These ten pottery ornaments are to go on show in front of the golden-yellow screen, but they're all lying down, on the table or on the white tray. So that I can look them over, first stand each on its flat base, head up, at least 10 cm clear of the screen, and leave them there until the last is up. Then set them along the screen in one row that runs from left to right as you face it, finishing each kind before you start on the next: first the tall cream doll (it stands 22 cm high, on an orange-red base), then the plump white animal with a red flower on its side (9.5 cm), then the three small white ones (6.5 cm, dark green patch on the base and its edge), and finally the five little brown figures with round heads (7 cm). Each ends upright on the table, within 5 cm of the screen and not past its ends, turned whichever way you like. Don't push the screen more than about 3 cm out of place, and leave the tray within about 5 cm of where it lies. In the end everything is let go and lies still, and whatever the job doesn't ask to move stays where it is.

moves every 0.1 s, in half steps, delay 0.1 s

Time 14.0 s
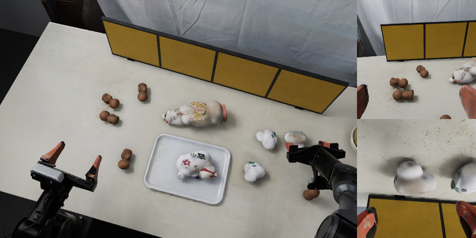C565 R599727336498574567400501495092 L435697321534513593594506465100

hold
hold
hold
R501522518492504500500
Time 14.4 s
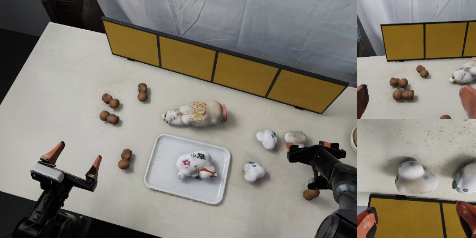C565 R600727336498574567400502496092 L435697321534513593594506465100

R500544537484508500500
R501554548482510501500
R504554546485510498500
R505546540489508499500
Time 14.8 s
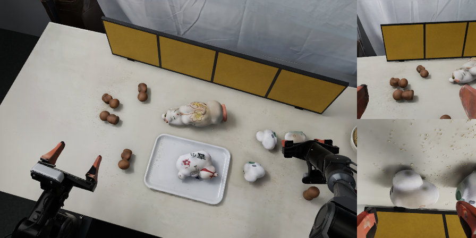C565 R599734341499580561400500498092 L435697321534513593594506465100

R506538536493506498500
R506528529
R507520525
R507510517499500498495
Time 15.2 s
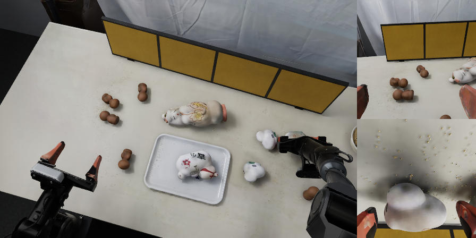C565 R599741346501582557400500501092 L435697321534513593594506465100

R506500513502500499495
R503494510502500499495
R502494508502500499495
R502494506502500499495
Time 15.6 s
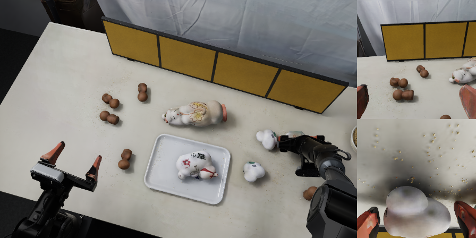C565 R599743347501583556400501501087 L435697321534513593594506465100

R502494506502500499495
R501496504502500499495
R501496504500500500495
R501498502500500500495
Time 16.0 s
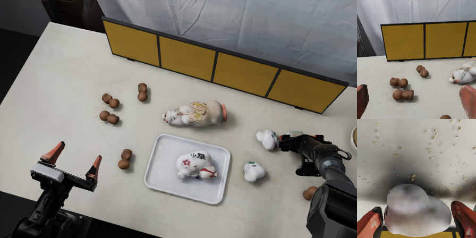C565 R599743347502582557400501501080 L435697321534513593594506465100

R501500502500500500495
R499502498500500500495
R499502498500500500495
R499502498500500500495
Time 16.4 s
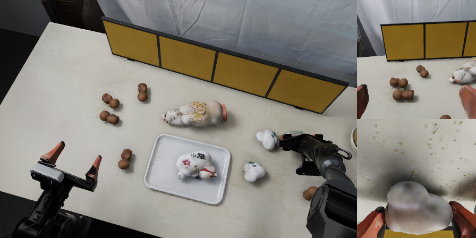C565 R600742348502582557400501502072 L435697321534513593594506465100

R498502499500500500495
R499502498500500500495
R499502498498500501508
hold
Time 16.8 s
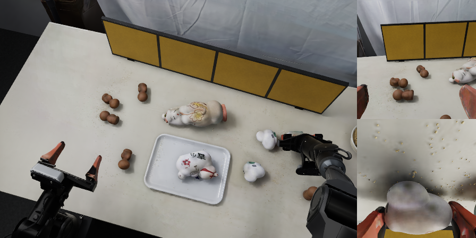C565 R600742348502582557400501502072 L435697321534513593594506465100

hold
hold
hold
R498476501501492496500
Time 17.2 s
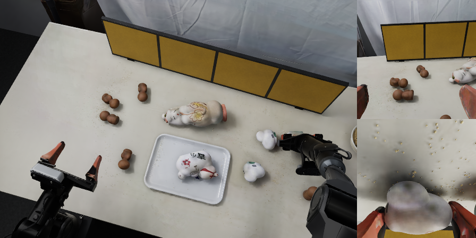C565 R600742348502582557400501502072 L435697321534513593594506465100

R495452504502486491500
R500434515505474474500
R508420529510466460500
R515430541514460444500
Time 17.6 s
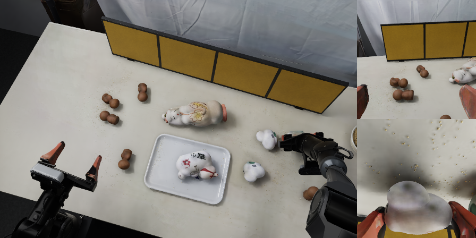C565 R599738348502583556400507494072 L435697321534513593594506465100

R521442548518458435500
R527456546515460427500
R531462544511464427500
R532472533505470426500
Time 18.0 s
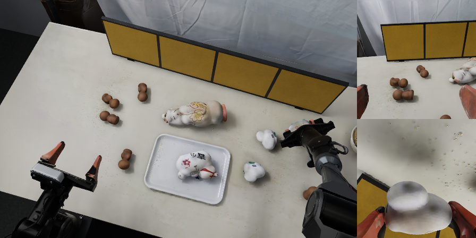C565 R601732354514576563413540472072 L435697321534513593594506465100

R533480524500472425500
R535490513491474422500
R537492506485478421500
R538494496477482423500
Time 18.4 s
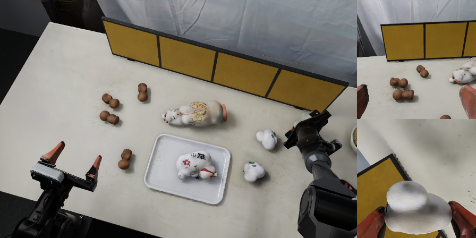C565 R605730358531568567441569458072 L435697321534513593594506465100

R539496485473486424500
R537496477467486426500
R538498471464488429500
R534498466457490433500
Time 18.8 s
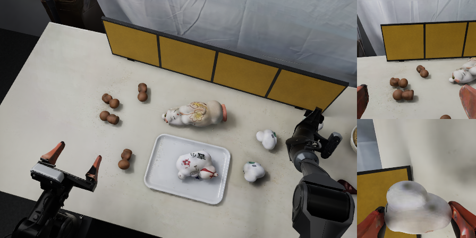C565 R609731357547562563472578444072 L435697321534513593594506465100

R533498460453494434500
R531496452449496435500
R528496449446496438500
R526496443443496443500
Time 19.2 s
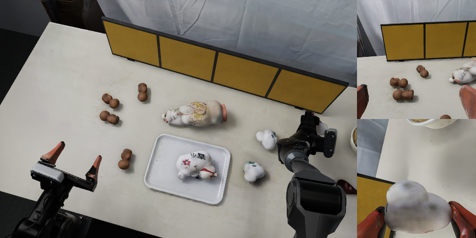C565 R613732351564556552502567426072 L435697321534513593594506465100

R524496442440498446500
R519496439436500449500
R516496438435502453500
R513496441441502458500
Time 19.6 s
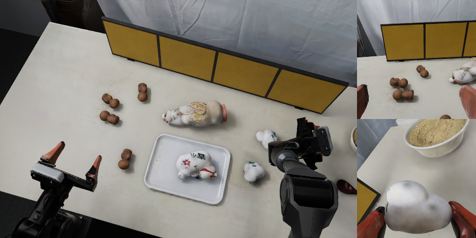C565 R616732342579549536522532408072 L435697321534513593594506465100

R509498444444502463500
R509510456460504474500
R507522465470504481500
R504524478482504488500
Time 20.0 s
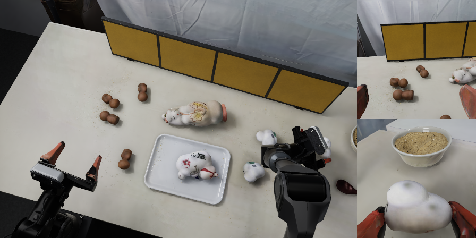C565 R617734335587542525526502404072 L435697321534513593594506465100

R505520486492502492500
R506512490496502493500
R505508495498502494500
R505506496
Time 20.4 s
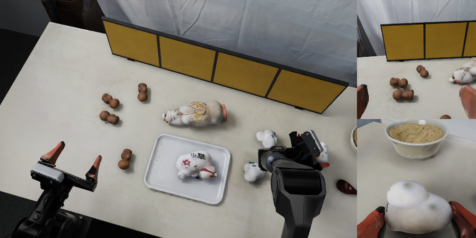C565 R617739333588542522526496404072 L435697321534513593594506465100

R504504499
R504502499
R504502499
hold
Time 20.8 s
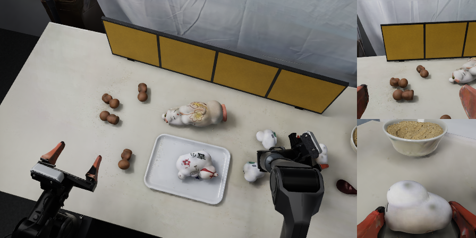C565 R617741333589541522526496403072 L435697321534513593594506465100

hold
R502500499499500498528
R502500499499500498528
R502498501499500498517
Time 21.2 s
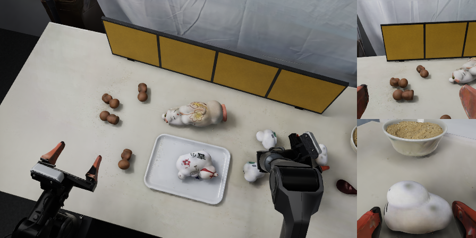C565 R617741333589541521525495403090 L435697321534513593594506465100

R502496501
R502494501
R502494501
R502496501
hold
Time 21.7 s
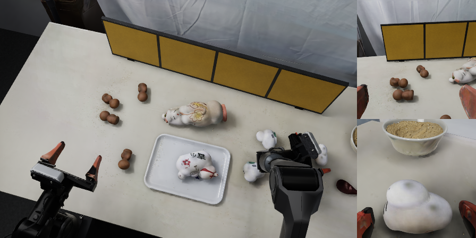C565 R617741333589540522526495403099 L435697321534513593594506465100

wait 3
R485476498
R468454496
R435428491502494499500
R407414486500486500500
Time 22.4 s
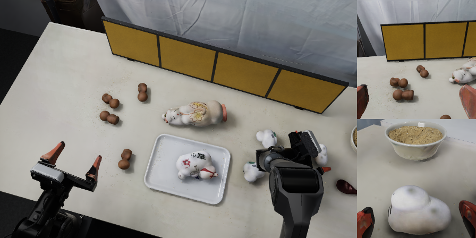C565 R615737333589539522526496403099 L435697321534513593594506465100

R383428482500466500500
R372446481500448500500
R371472475499438504500
R369490476500432508500
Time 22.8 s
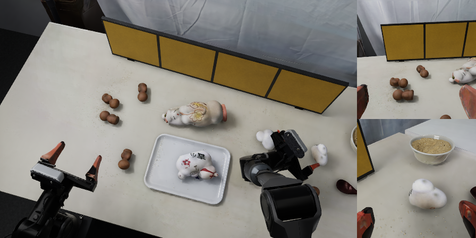C565 R597725331584538540545495411099 L435697321534513593594506465100

R372506464497430511495
R373516454494430514495
R379526438490430515495
R384532426486432516500
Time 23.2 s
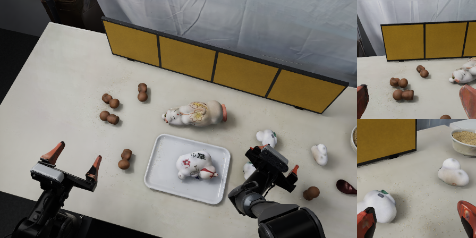C565 R577724325561542567575496434094 L435697321534513593594506465100

R404536421484440517500
R418536419483446515500
R439532429485458512500
R456528437486468510500
